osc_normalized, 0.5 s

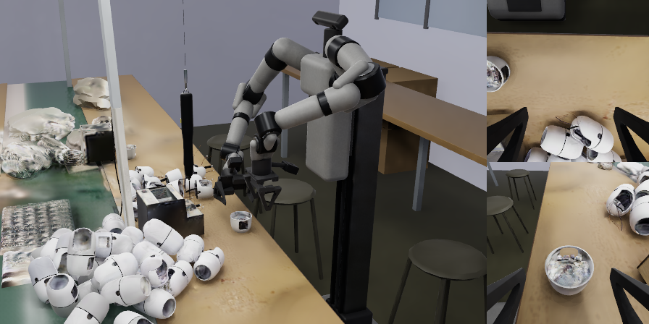R 334 55 88, 8 93 -35, 100 -7 3, 89. L 337 262 172, -3 0 -100, 1 100 0, 89. Camera 930 1692 857, -33 -88 -34, -94 35 0

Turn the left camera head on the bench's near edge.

[0.014, -0.131, 0.096, -0.163, -0.074, 0.148, -1.00, 0.004, -0.041, -0.014, -0.001, -0.006, -0.088, -0.98]
